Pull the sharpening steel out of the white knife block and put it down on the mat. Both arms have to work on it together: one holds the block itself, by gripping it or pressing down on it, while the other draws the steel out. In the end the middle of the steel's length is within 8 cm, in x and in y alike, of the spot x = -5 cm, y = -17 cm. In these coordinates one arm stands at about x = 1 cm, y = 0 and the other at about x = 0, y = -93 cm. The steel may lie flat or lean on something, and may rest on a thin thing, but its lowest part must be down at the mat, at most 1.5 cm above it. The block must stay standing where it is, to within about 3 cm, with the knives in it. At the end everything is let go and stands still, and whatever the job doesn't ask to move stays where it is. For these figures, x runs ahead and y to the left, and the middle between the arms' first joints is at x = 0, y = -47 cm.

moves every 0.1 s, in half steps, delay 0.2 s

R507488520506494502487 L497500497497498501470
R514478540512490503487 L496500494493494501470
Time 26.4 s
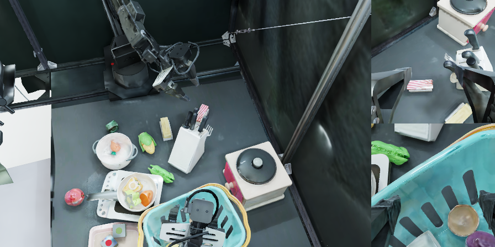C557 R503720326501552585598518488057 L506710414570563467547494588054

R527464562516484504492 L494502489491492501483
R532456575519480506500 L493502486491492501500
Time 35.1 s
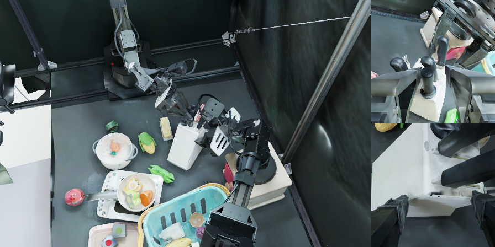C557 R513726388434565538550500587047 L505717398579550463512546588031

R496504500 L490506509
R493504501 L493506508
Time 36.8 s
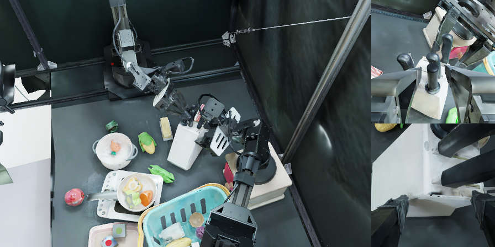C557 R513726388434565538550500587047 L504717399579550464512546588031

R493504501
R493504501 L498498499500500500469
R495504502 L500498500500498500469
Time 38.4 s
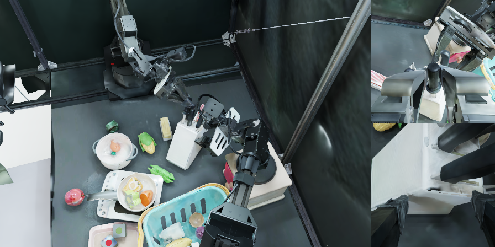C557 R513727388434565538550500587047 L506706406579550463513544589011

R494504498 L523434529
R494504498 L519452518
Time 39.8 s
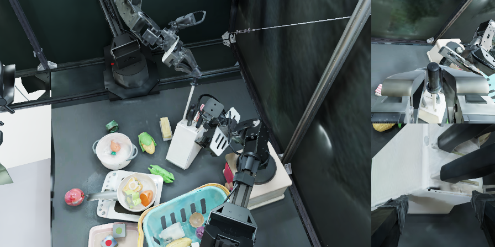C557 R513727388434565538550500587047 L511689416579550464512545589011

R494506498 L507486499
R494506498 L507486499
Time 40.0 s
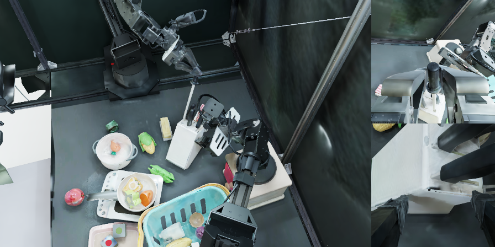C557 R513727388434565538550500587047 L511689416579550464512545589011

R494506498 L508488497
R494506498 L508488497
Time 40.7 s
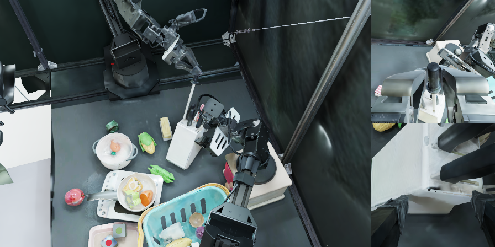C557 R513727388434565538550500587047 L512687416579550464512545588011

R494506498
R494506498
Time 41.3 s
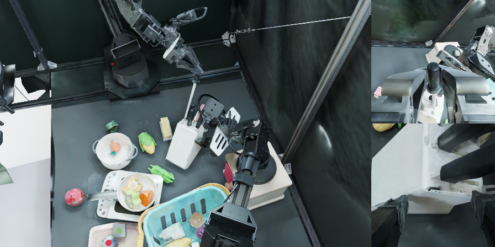C557 R513727388434565538550500587047 L512687416578551464511545589011

R507480492 L466500521509502532490
R521464485500502500500 L445508523510502539490
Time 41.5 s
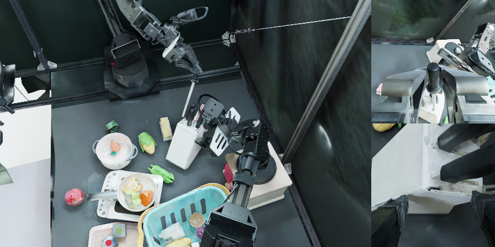C557 R513727388434565538550500587047 L511687417575556465510543590011

R535448477503506499500 L432514524509502542490
R549428470504510500500 L425526521510504541490
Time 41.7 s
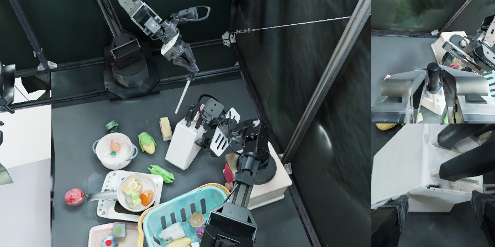C557 R513727386434566535549502587047 L505688420566567468504540592011

R559410466507512499500 L421534520510504541490
R552420473507510499500 L439528512508504529490
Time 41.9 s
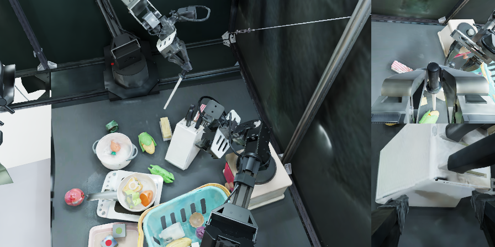C557 R515725384434566536550503587047 L501690421560574469501538593011

R544428472505510498500 L441532508508504527490
R536430469504508500500 L437540507508506529490
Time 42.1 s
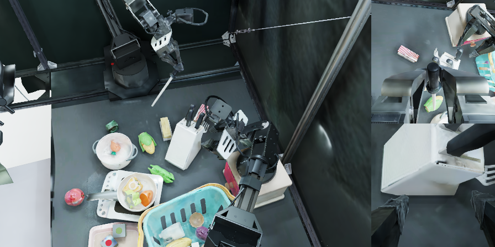C557 R519720381435566538552502585047 L495693423551581471498535594011

R530430473506508500500 L441542508508506527490
R529438475507508499500 L438556510510504530490
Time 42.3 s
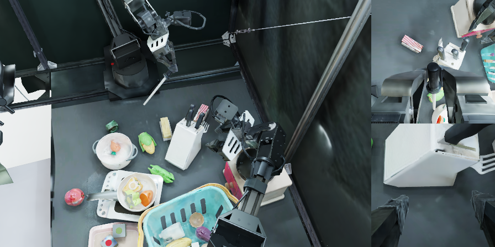C557 R521717378436566538553503585047 L490696424543586472496533594011

R526442478504508500500 L435564511511504530490
R523446481504506500500 L437566511511504530490
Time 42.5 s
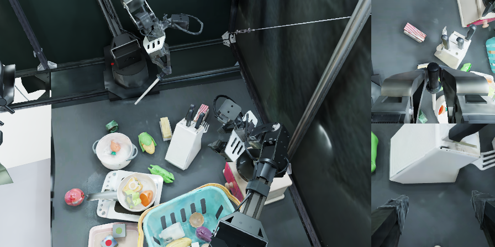C557 R523714376436566540554502584047 L485700424536590474495530595011

R518454488505506498500 L442570509511504530490
R516462493505504498500 L442576509511504532490
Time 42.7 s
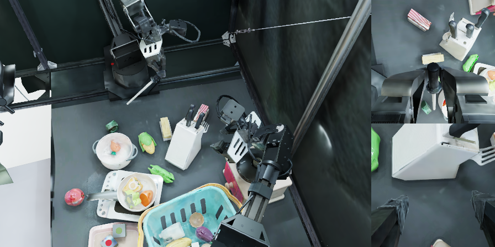C557 R524712375436566540555503584047 L480704425528593476493527596011

R512468496507504499500 L447576509511504530490
R512468498507504499500 L449580510511504530490
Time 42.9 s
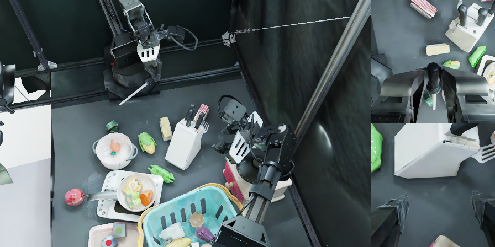C557 R524712374436566540555503583047 L476710425519596478493524597011

R512470498507504499500 L453582509511502530490
R511468500507504499500 L458584509513502531490
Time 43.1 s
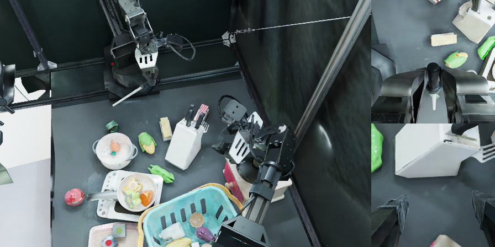C557 R524712374436566540555503583047 L472717425511597480493520598011

R511466500507504499500 L460586508511502530490
R511466500507504499500 L462590508511502532490
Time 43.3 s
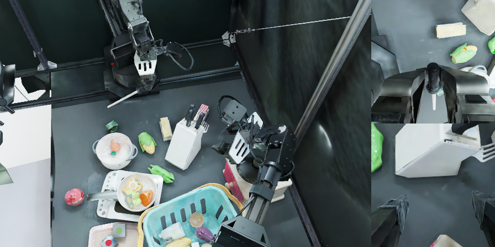C557 R524712374437566540555503583047 L469723425502599484493516598011

R511466500507504499500 L464588509511500532490
R511466500507504499500 L468588509513498533490
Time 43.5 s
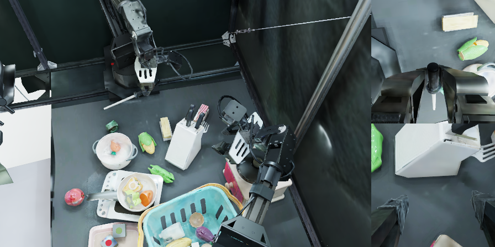C557 R524712374437566540555503583047 L467729425496599486493514599011

R513468499507504499500 L473582508511498530490
R511466500507504499500 L475574509510498528490
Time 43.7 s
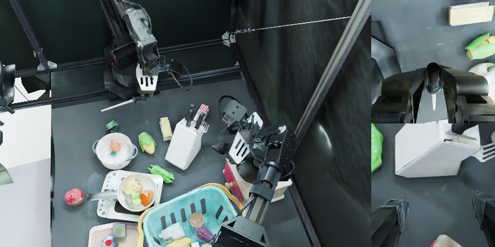C557 R524712374437566540555503583047 L465736425487599489493510599011

R511468500507504499500 L481550510508498518490
R511468500507504499500 L481542510507498516490
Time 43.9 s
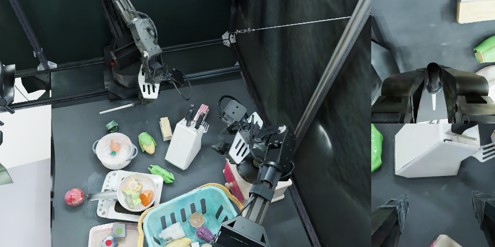C557 R524712374437566540555503583047 L464744425478597492493506600011

R510468497507502499500 L483538510505500515490
R512466498507502499500 L483536510505498515490
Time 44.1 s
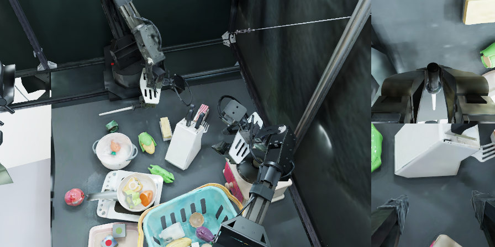C557 R524712374437566540555503583047 L464746425476597493493505600011

R511466500507504499500 L485532511506498513490
R511468500507504499500 L485526511506498513490
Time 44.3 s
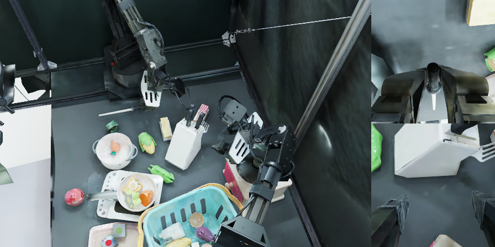C557 R524712374437566540555503583047 L463750425472596495493504600011

R511466500507504499500 L485518511505496509490
R511466500507504499500 L485516511504496506490
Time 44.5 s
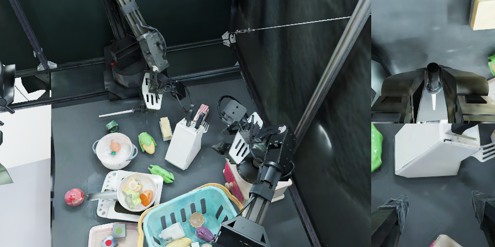C557 R524712374437566540555503583047 L463751425469595496494502600011

R511466500507502499500 L485516509
R511466500507502499500 L485520511
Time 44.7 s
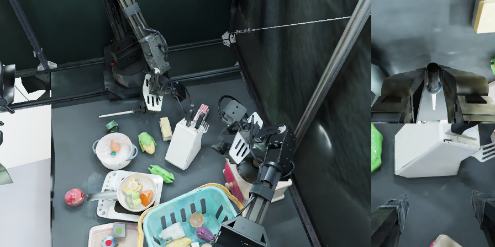C557 R524712374437566540555503583047 L463752425469595496493502600011

R511468500507504499500 L487520512
R511468500507504499500 L485514511
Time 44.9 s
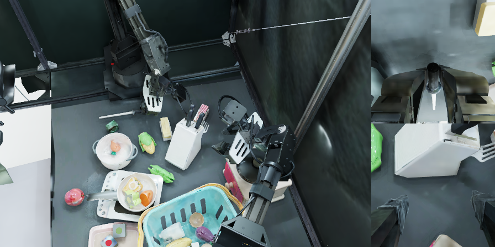C557 R524712374436566540555503583047 L463754425469595496493502600011

R511466500507504499500 L487508512
R513466499507504499500 L487504512
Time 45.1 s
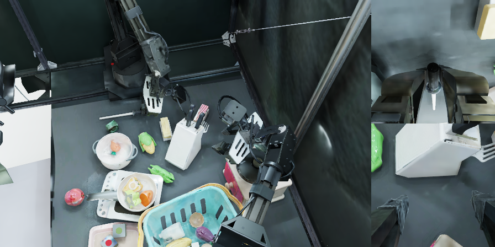C557 R524712374437566540555503583047 L463755425469595496493502600011

R511466500507504499500 L485504511
R511466500507504499500 L485504511
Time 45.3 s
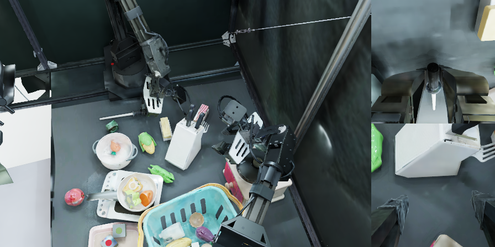C557 R524712374437566540555503583047 L463755425469595496493502600011

R513466499507504499500 L485504511
R511466500507504499500 L487504512
R511466500507504499500 L487504512
R511466500507504499500 L485502511
R513466499507504499500 L485502511
R511466500507504499500 L487502512
R509474499 L485502511
R506480500 L485502511
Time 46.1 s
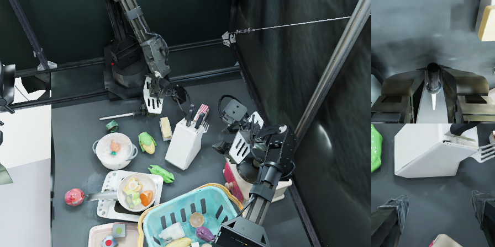C557 R525710374437566541556502583047 L463755425469595496493502600011

R506480500 L487502512
R506480500 L485502511
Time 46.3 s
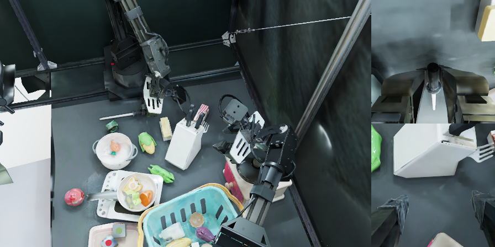C557 R525710374437566541556501583047 L463755425469595496493502600011

R506480500 L485502511
R506480500 L487502512
R506480500 L487502512
R506480500 L485502511
R504484500 L485502511
R504490500 L485502511
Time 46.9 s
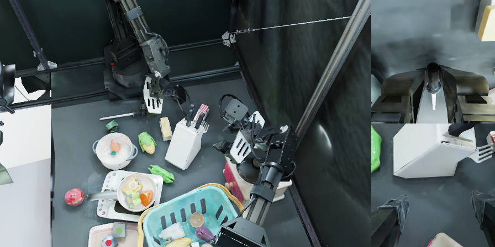C557 R525709374437566542556501583047 L463755425469595496493502600011

R502494501 L485502511
R503494499 L485502511
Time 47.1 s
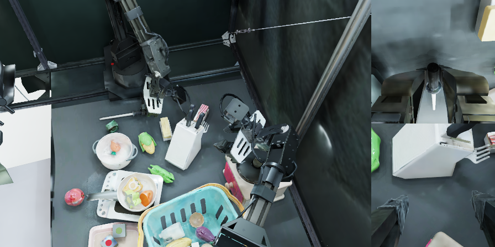C557 R526709374438566542556500583047 L463755425469595496493502600011

R503494499 L490502509
R503494499 L494500504
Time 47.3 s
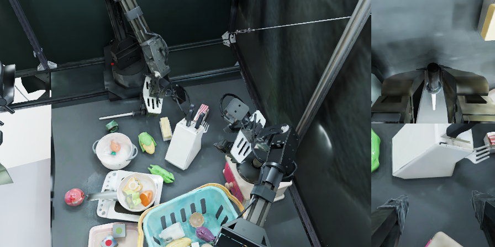C557 R526709374438566542556500583047 L462755426468595496493501600011

R503494499 L497500503
R503494499
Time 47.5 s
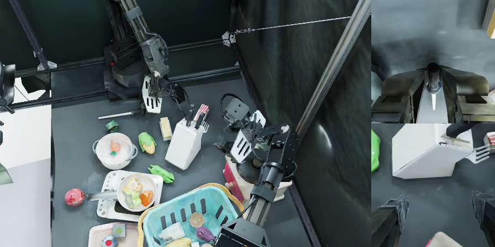C557 R526709374438566542556500583047 L462756426468595497493501600011

R502494501
hold
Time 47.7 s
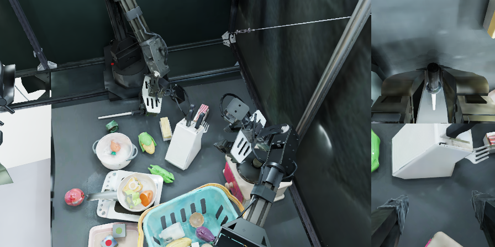C557 R526708374438565543557500582047 L462755426468595497493501600011

hold
hold
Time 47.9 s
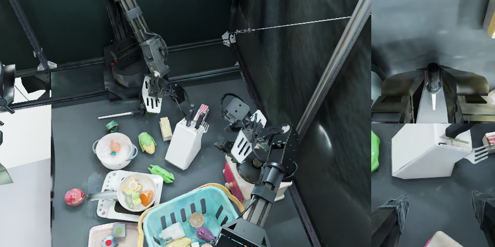C557 R526708374438565543557500582047 L461755427468595497493501600011

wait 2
L500500500500500500523
L500500500500500500523
L500500500500500500518
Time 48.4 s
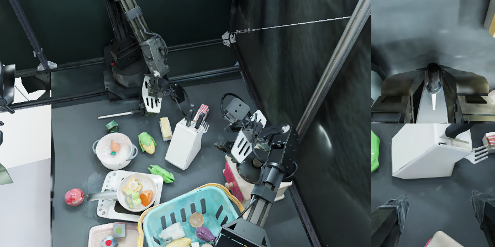C557 R526708374438565543557500582047 L461755427468595497493501600015

hold
hold
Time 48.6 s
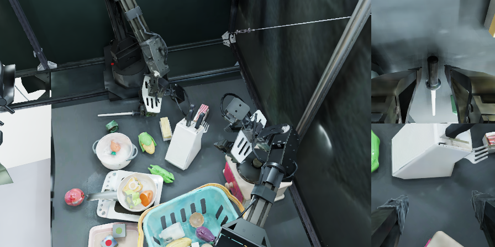C557 R526708374438565543557500582047 L461755427468595497493501600033

hold
hold
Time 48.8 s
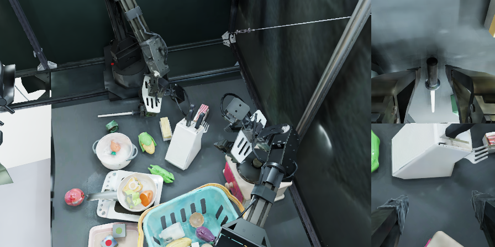C557 R526708374438565543557500582047 L461755427468595497493501600033

L500498500
L500494500
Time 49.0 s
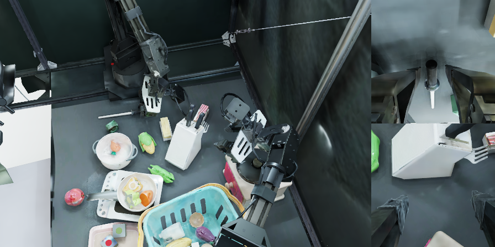C557 R526708374438565543557500582047 L461755427468595497493501600033

L504478500
L509464499
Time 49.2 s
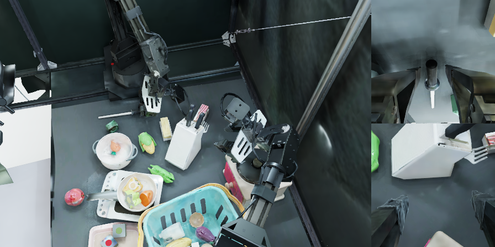C557 R526708374438565543557500582047 L461755427467594497493501600033

L516436498
L523416496
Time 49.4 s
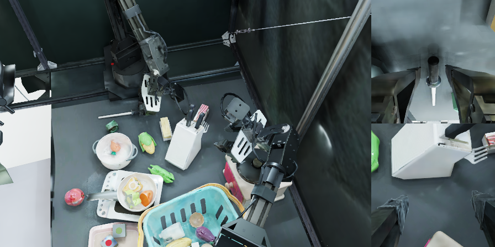C557 R526708374438565543557500582047 L461753427467594497493500600033

L525404497
L527400498
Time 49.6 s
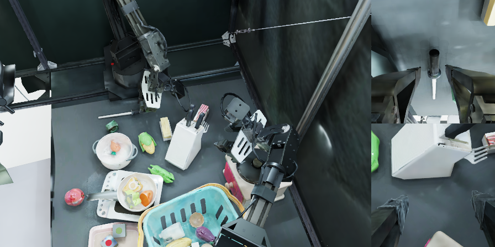C557 R526708374438565543557500582047 L462746428467594497492500600033

L519432495
L513466494
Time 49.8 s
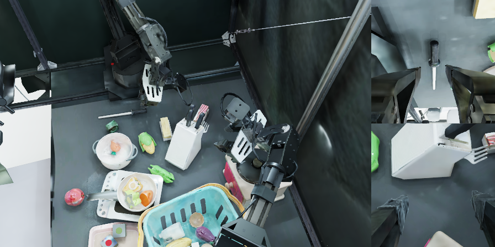C557 R526708374438565543557500582047 L464738428467594497492500600033

L509488493
L509494493
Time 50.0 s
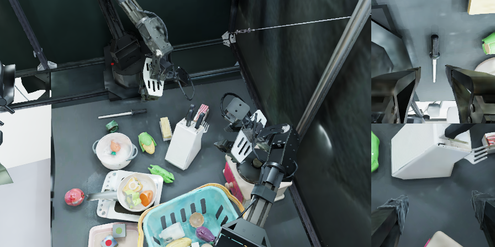C557 R526708374438565543557500582047 L464734428466594497492500600033

L509494493
L506496496
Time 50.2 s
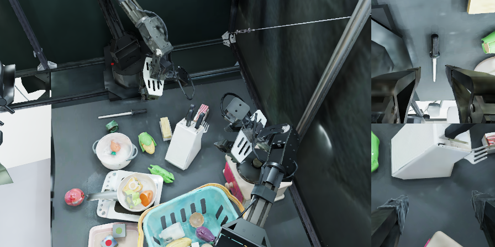C557 R526708374438565543557500582047 L464734428467594497493500600033

L506496496
L506496496
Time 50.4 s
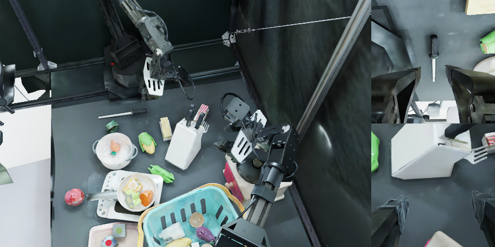C557 R526708374438565543557500582047 L465734428467594497493500600033

L506498496
L506498496
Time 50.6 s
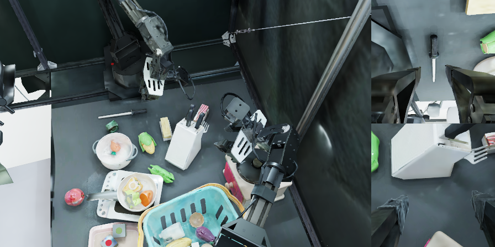C557 R526708374438565543557500582047 L465734428467594497493500600033

L506498496
L505498498
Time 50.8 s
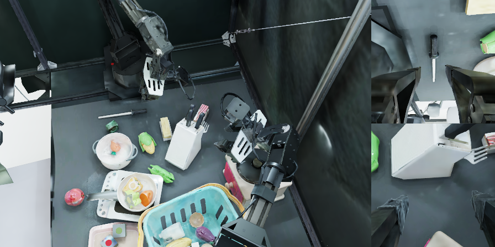C557 R526708374438565543557500582047 L465734428467594497493500600033

L505498498
L506496496
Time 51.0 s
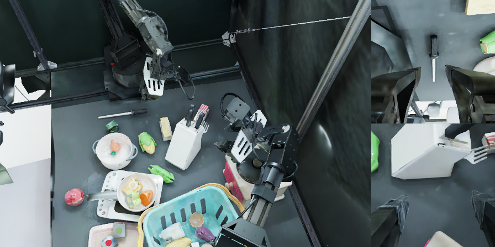C557 R526708374438565543557500582047 L465734428467594497493500600033

L505498498
L506498496
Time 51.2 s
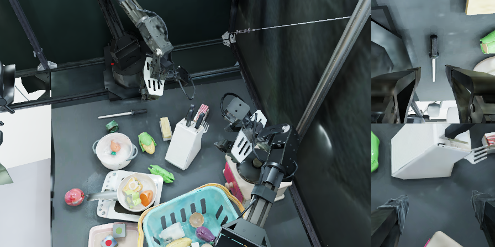C557 R526708374438565543557500582047 L465734428467594497493500600033

L506496496
L503498497
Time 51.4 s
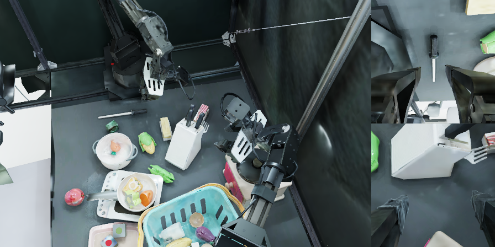C557 R526708374438565543557500582047 L465734428467594497492500600033

L504498495
L504498495
L506496496
L503498497
L503498497
L506496496
L503498497
L504498495
L504498495
L503498497
L506496496
L503498497
L503498497
L506496496
L503498497
L504498495
L504498495
done
